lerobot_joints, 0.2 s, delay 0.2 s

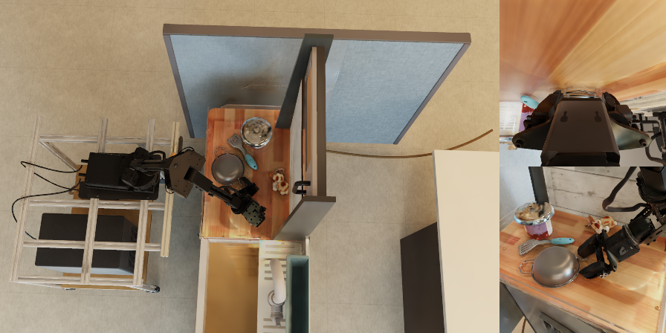R joints -19 34 14 28 85 23, 266 -7 17, -42 63 -65, -83 -55 0, 45. Camera 333 -344 1420, -2 28 -96, 100 10 0
{"j1.pos": -19.2, "j2.pos": 33.6, "j3.pos": 14.5, "j4.pos": 27.6, "j5.pos": 84.6, "j6.pos": 23.4, "grip.pos": 97}

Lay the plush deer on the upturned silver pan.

{"j1.pos": -18.6, "j2.pos": 24.1, "j3.pos": 15.6, "j4.pos": 26.6, "j5.pos": 77.1, "j6.pos": 25.9, "grip.pos": 100}
